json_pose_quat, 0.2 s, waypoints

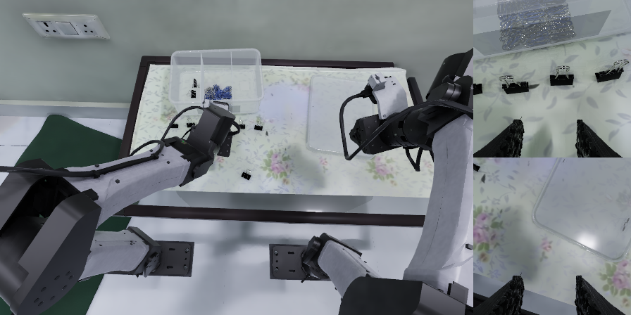R 256 -272 203, 41 12 -91, 30 -95 1, 38. L 323 52 61, 67 -6 -74, -14 -99 -4, 39. Camera 6 -13 662, 38 1 -93, 3 -100 0
{"right": {"position": [0.256, -0.272, 0.203], "rotation": [0.030, -0.965, -0.148, -0.215], "gripper": 0.038}, "left": {"position": [0.323, 0.052, 0.061], "rotation": [0.008, 0.930, -0.071, 0.360], "gripper": 0.039}}

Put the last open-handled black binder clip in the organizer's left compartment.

{"right": {"position": [0.257, -0.271, 0.203], "rotation": [0.029, -0.965, -0.147, -0.215]}, "left": {"position": [0.284, 0.021, 0.071], "rotation": [0.029, 0.959, -0.111, 0.259]}}
